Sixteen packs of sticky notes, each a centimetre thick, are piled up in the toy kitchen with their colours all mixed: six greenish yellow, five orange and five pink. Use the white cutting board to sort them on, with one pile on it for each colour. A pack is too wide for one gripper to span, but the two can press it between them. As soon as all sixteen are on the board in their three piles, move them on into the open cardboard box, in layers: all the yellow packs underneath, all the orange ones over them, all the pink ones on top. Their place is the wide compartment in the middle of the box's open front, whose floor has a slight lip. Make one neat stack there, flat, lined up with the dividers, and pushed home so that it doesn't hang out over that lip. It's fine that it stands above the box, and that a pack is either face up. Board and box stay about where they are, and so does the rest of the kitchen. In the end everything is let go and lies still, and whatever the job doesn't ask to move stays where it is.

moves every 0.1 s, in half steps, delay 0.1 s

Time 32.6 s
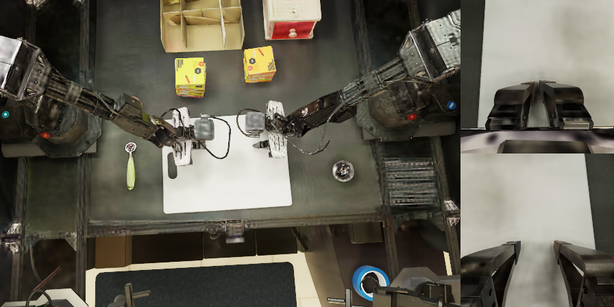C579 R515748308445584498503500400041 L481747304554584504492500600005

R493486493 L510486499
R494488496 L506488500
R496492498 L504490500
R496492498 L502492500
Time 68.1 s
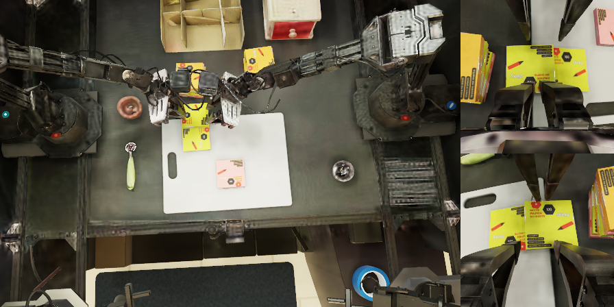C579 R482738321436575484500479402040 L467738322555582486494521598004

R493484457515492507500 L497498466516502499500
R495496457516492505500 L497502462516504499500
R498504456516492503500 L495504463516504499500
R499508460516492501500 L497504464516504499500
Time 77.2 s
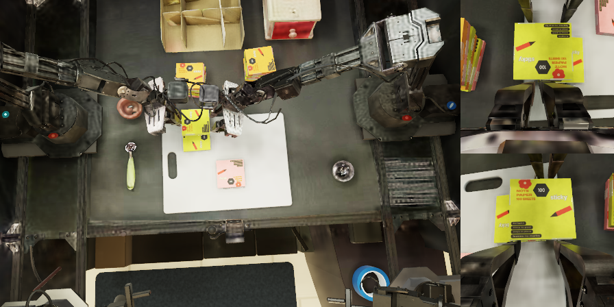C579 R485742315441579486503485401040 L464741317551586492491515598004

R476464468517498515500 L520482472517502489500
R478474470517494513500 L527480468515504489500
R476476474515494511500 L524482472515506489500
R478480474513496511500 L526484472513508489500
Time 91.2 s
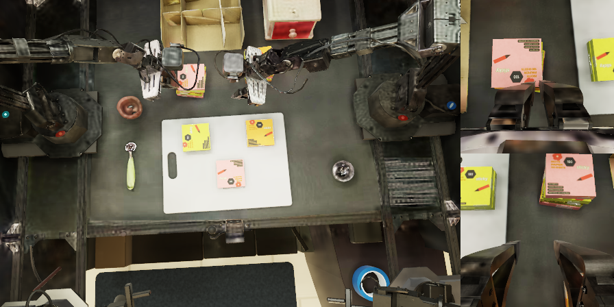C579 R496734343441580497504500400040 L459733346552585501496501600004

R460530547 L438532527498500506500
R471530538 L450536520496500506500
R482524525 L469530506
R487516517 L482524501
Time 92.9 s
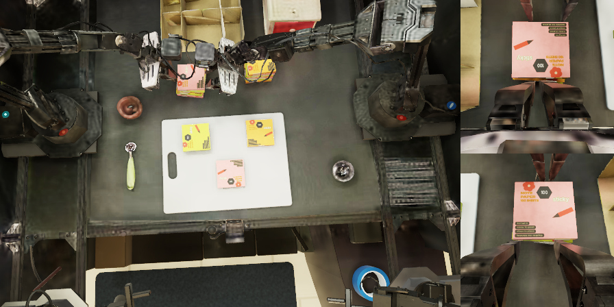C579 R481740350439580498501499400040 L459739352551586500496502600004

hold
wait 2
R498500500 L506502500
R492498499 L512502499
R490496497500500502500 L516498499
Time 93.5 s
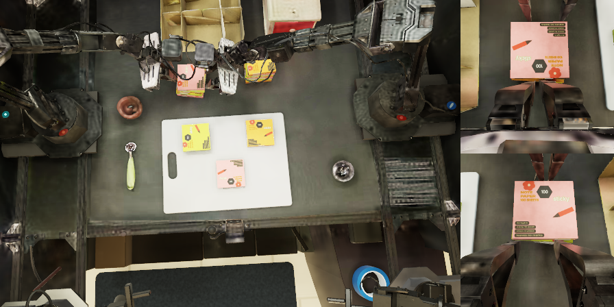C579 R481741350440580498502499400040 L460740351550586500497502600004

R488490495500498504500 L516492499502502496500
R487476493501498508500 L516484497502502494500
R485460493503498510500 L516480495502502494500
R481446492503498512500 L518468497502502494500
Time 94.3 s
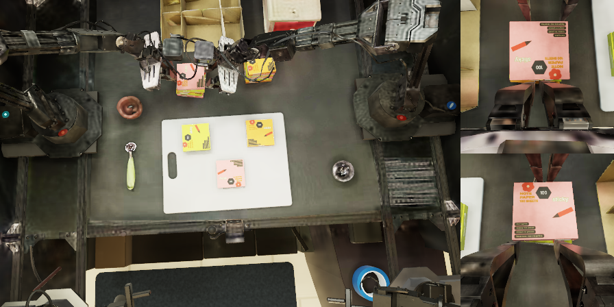C579 R481736348440580498502499400040 L460736350550587500496503600004

R531466408502498506500 L549474410503502490500
R541478383502496506500 L569478383503502488500
R547482369502494504500 L581476370503502486500
R553484360504492504500 L586476358505502484500
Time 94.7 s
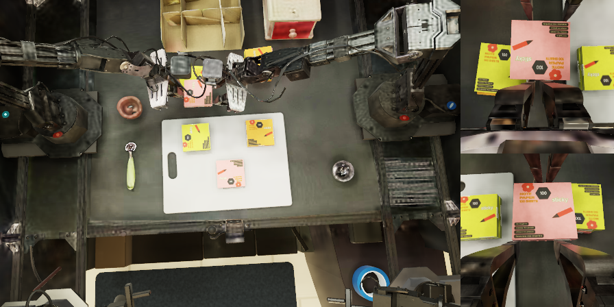C579 R489734329441581498500497400040 L468734331551586501492504600004

R559488360504492502500 L588476353505504484500
R557490366504492502500 L586478356505506484500
R554494372504494502500 L585480364507508487500
R549508392506494500500 L577488384505506486500
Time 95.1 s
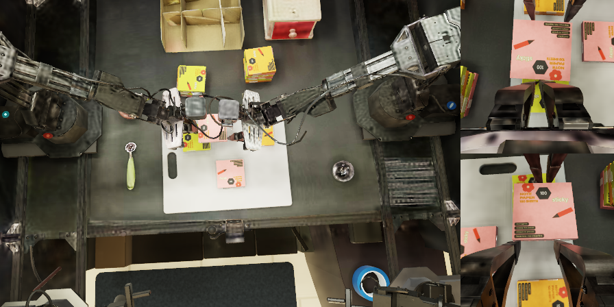C579 R500734304442582497501497400040 L479735305553585503490503599004

R546524405506494496500 L572492397505504488500
R532526426506496498500 L564496421505502488500
R519526439 L557498436503500490500
R509522459 L548500458503500490500
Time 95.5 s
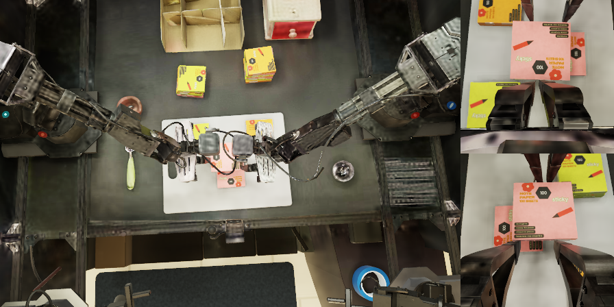C579 R507738287444583498502499400040 L487739289554584504490501600004

R502520472 L542498471501500490500
R497514488 L535496487501500490500
R494510498 L531492494501500492500
R491506507 L526486500499500492500
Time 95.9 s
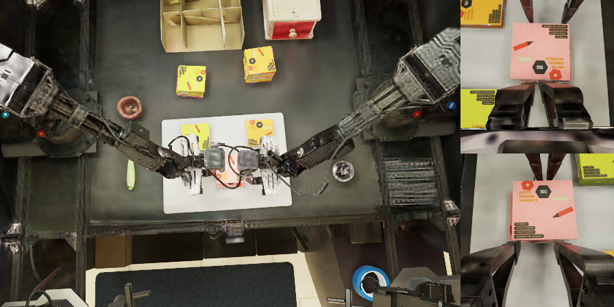C579 R510741283444583498503500400040 L489742284555583505490500600004

R491506513 L523482508499498492500
R493504515 L525478510499498492500
R493502517 L525476512501498492500
R493502517 L523476512501500492500
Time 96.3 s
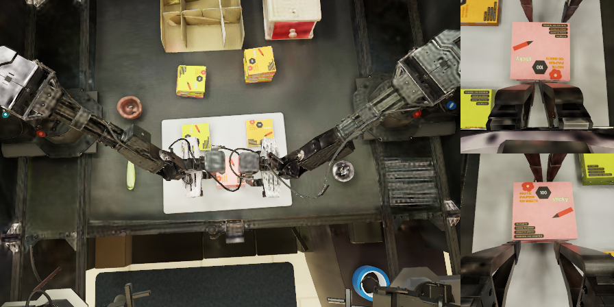C579 R510742282443582498503500400040 L489743283555583505490500600004

R491500515 L525476512499500492500
R493500513 L523476512499498492500
R493502515 L525476512499498492500
R491500515 L523476512501498492500
R491500515 L525474512501498492500
R491500517 L525474514501498492500
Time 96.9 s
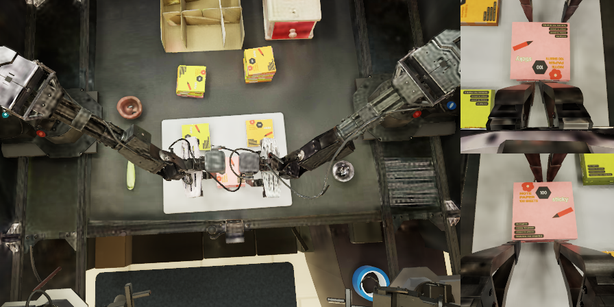C579 R510742282443582498503500400040 L489743283555583505490500600004

R491500515 L525474514499498492500
R491500517 L523476512499500492500
R493510515502500500500 L521484512499498492500
R497518514 L519492512501498492500
R495520514 L521490510501498492500
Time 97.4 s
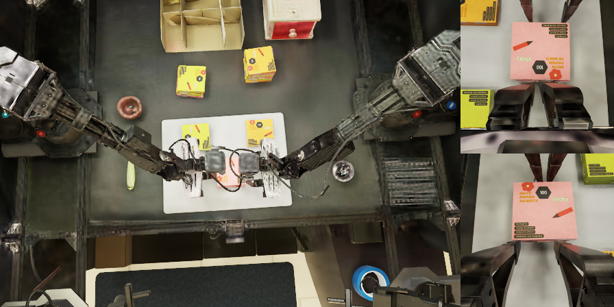C579 R510743281443582498504500400040 L489744283555583505490501599004

R491516513 L523486508501498492500
R493514515 L523482508499498492500
R493510515 L525480510499500492500
R503510512504498498500 L518484505500502494500
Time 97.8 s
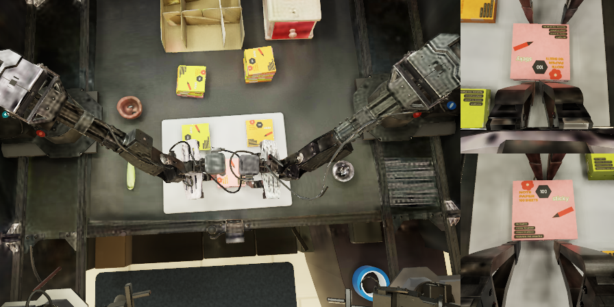C579 R510746281443582498504500400040 L489745282555583505489501599004

R509514509504498496500 L508490503
R515508507 L496488504502502496500
R524500506502498498500 L484488505
R529494510 L473482506
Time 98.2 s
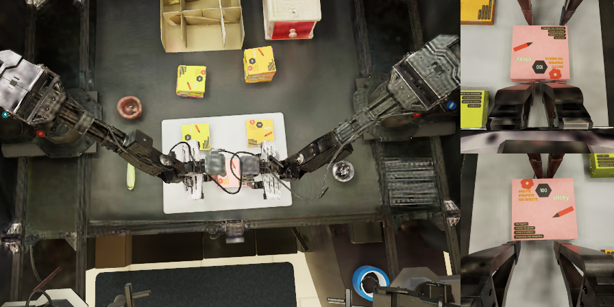C579 R511746281444583498504500400040 L489745282556583505490500599004

R533484509 L470476504
R519472510502498502500 L477466506
R503464508 L485460515
R497464536502502500500 L479456538502502500500
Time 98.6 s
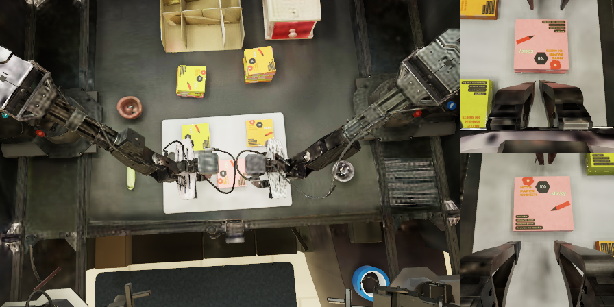C579 R514743281443582497506500400040 L485743282556582505490501600004

R491466561 L469454560500504500500
R476474594500508502500 L456466593500502502500
R471492618500510500500 L445484616500502502500
R463502634500510500500 L435496637500502504500
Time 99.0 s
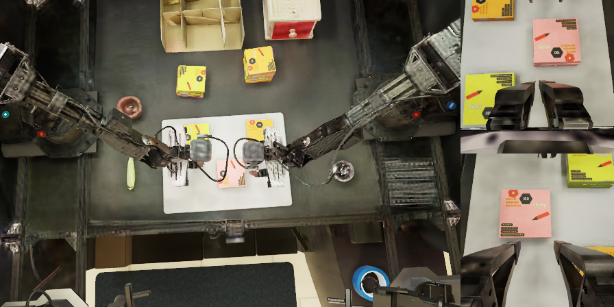C579 R510737292443582498505501400040 L479737294555584503495500600004

R462508643500510500500 L428500645
R456506649498510502500 L426502645498498504500
R472502598498508502500 L448500600
R466504598496510502500 L448500594494496502500
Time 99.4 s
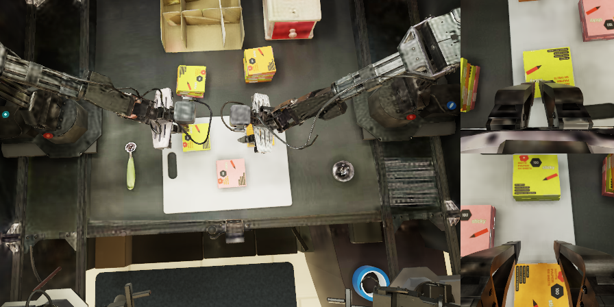C579 R503737313442581500502501400040 L469737314553585501499499600004

R477506556 L459504561
R469506584496510502500 L449504588494496502500
R466504604498510502500 L439504606496496504500
R463504613498510502500 L440500618494494504500
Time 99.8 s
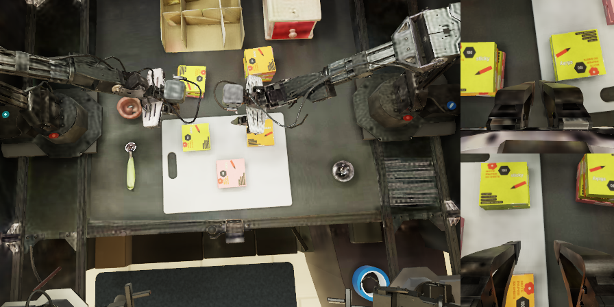C579 R498738326441581500502502400040 L461737330552586498504499600004

R465502614496514504500 L449496612494494502500
R471508592496512502500 L457502589496498502500
R476512576496510502500 L468506576
R484520555496508502500 L472520548496500502500
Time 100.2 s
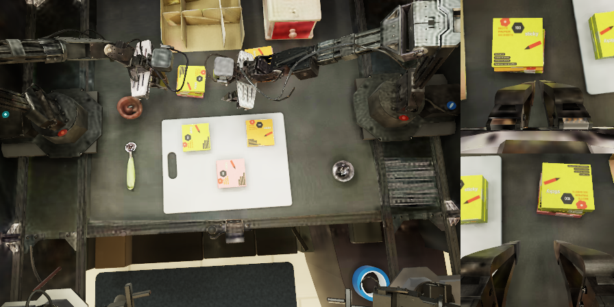C579 R492738342440580502498501400040 L453737347551586497504501600004

R488524545496508502500 L477528534
R492520527498506500500 L488520523
R492514519 L499512516
R477508512 L519506510
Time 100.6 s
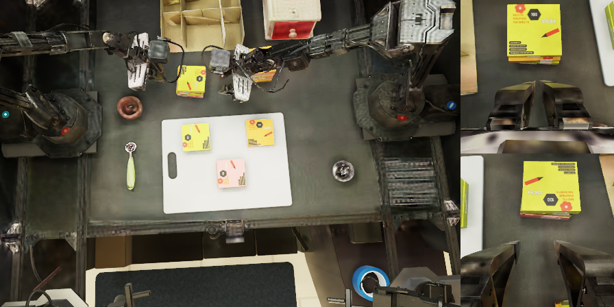C579 R490742346440580502496499400040 L451741351551586496504503600004

R459506513 L540502507
R459506513 L542502503
R467504509 L538500499502500498500
R477504510 L526504502
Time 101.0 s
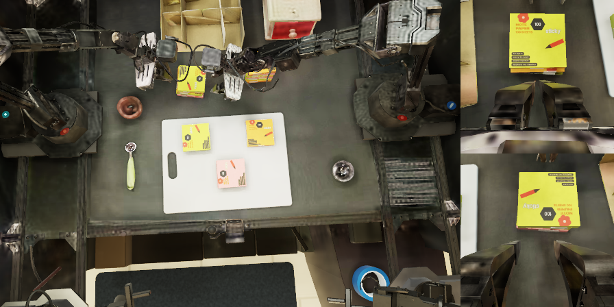C579 R484743348440580502495499400040 L457741352551586496503503600004

R481502507 L520504502
R490502505 L512502501
R496500504 L506498500
L504498502
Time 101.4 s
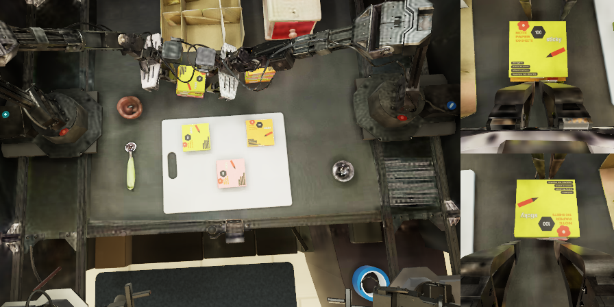C579 R482743348440580502495500400040 L459742352551586497503502600004

R502500504
L502496502
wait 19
R496500502 L510502501
R494498502 L520502500
R490494499500498504500 L522500498500502500500
R486492499 L519500491500504500500
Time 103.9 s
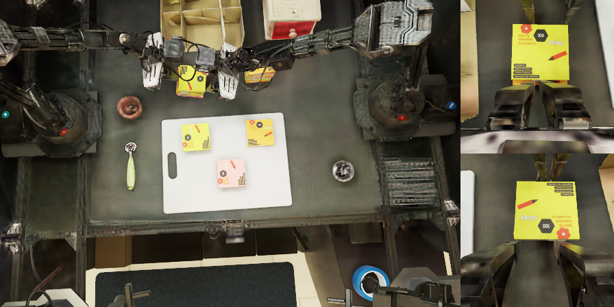C579 R482743349440580502495499400040 L461742352551586497502502600004

R482474499501498508500 L515494489502506498500
R476456494503498512500 L513490485502506498500
R478446496503498512500 L517476487502506496500
R476438496503500512500 L521464490500506494500
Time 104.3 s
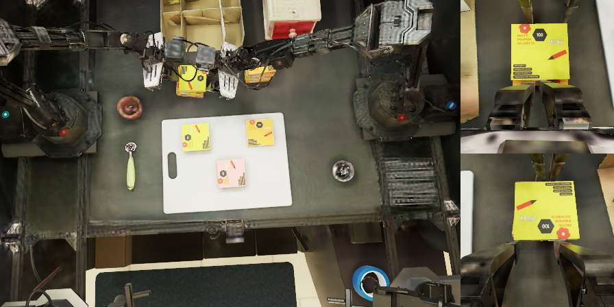C579 R482742349440580502495499400040 L461741352551586498502501600004

R483440485501498510500 L516466475500504496500
R488446475501498508500 L511470465
R490454449501496508500 L515478439500502498500
R492464427501492508500 L517488417500500498500
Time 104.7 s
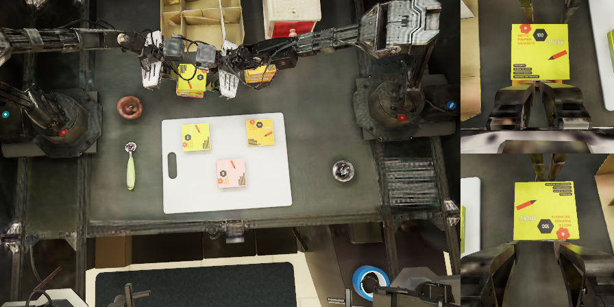C579 R482738346439579503494499400040 L461737350551586498500502600004

R494470405501490508500 L521494393500498496500
R494472393501488510500 L521494383502498494500
R493470389501488510500 L522492379502500494500
R493472389503488510500 L524490379505500492500
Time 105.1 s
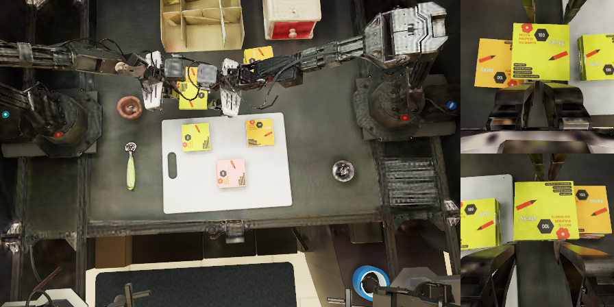C579 R483738329440580499499498400040 L462737332550586500494503600004

R490476401503490510500 L527488392505502492500
R485476411503488510500 L532484400505504490500
R483478430501490508500 L530484422505504490500
R484484445502492506500 L527486436505506490500
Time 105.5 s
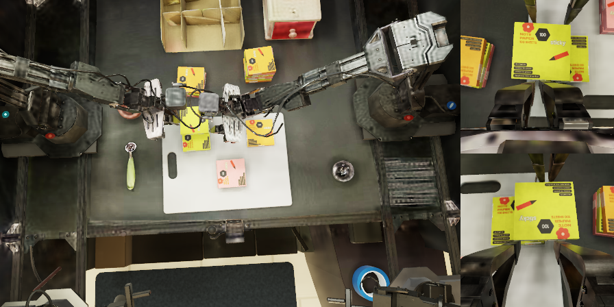C579 R484738315439579497503499400040 L463737317550586503489503599004

R485492463502496506500 L519500457504506494500
R488502473502496506500 L514510471504506496500
R489504487500496506500 L514510481502506496500
R489502491500496506500 L513508489500504496500
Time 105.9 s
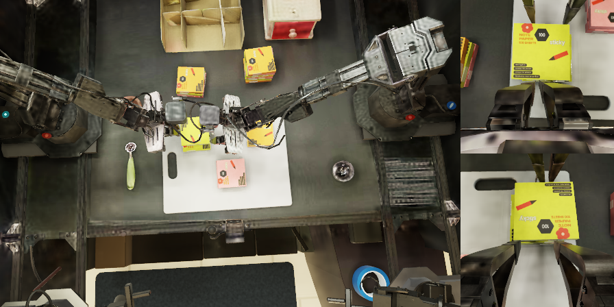C579 R485739308439580497505500400040 L464738310551586505489501599004

R490500495 L513502493
R490494495 L513500493500506496500
R490494495 L513498493500504496500
R488492495 L511498493
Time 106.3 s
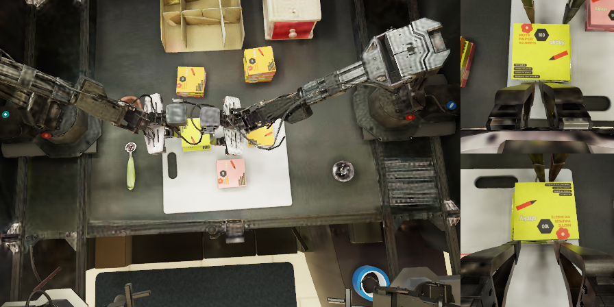C579 R485740308439579497505500400040 L464739310551586505489501599004

R490492495 L512496495500504496500
R488492497 L512496495
R488492495 L512496495500504496500
R490494497 L510496495
R488490495 L510496495500504496500
R488492495 L512496495500504496500
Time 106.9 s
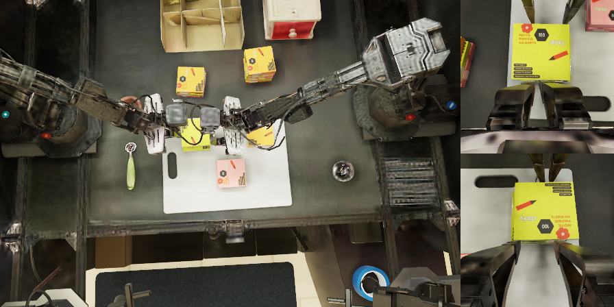C579 R485740308439579497505500400040 L464739310551586505489501599004

R488492495 L510496495500504496500
R487498493 L511502493500506496500
R485504489 L509510489500506496500
R485508489500500504500 L509512489
R485504489 L509510487500506496500
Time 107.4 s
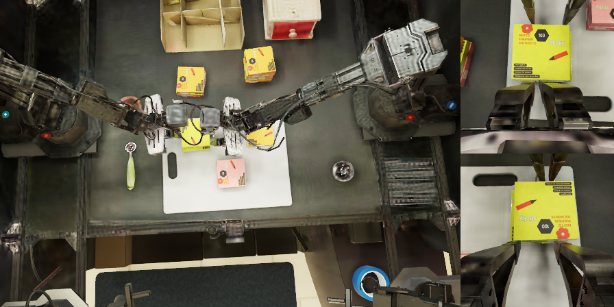C579 R485742308440580497504500400040 L464740310551586505489501599004

R483498491500498506500 L509508491500506498500
R483494493500498506500 L507506491500506498500
R491498491500498504500 L498510494500506500500
R497504492500496502500 L493514493502506502500
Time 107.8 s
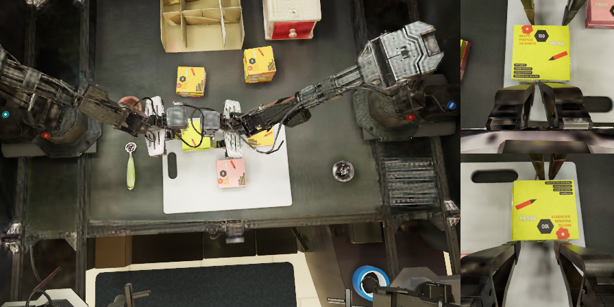C579 R485744307440580498504500400040 L464742309551586505490501599004

R507496493 L482514495
R517492493 L474512496
R526484496 L468502495
R530476498 L466496495
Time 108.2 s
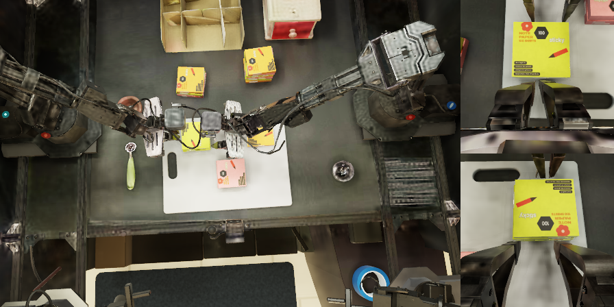C579 R487743307439579497505500400040 L462742308552586504491501600004

R516468497500500502500 L480486498
R500460498500500504500 L494478500502504502500
R503476516500500502500 L488490521
R507490537502500500500 L483500543500504502500
